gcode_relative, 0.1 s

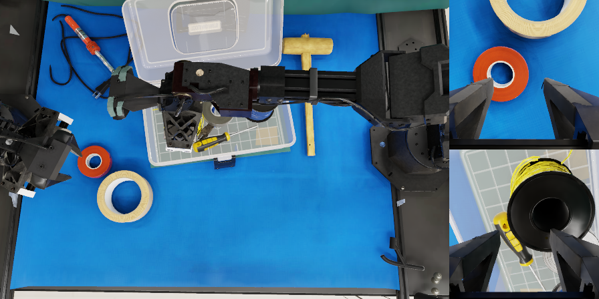R 23 68 126, 1 10 -100, 100 -5 0, 40. L -71 281 124, -14 -38 -91, -93 36 0, 40. Camera -168 10 793, 20 -4 -98, 2 -100 5

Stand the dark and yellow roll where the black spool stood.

T1 G91 G1 X-0.5 Y1.4 Z-5.6 A0.0 B0.0 C0.0 S41.3
T2 G91 G1 X0.0 Y0.0 Z0.0 A0.0 B0.0 C0.0 S40.9
